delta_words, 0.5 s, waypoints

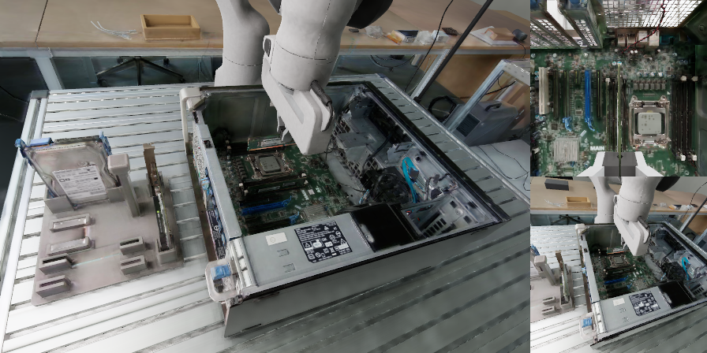R 84 301 383, 2 100 1, -33 -1 94, 1. Camera 478, 12 74 66, 99 -16 0

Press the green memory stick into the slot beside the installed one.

R right 4 down 54 away 2 tipright 1 close 1
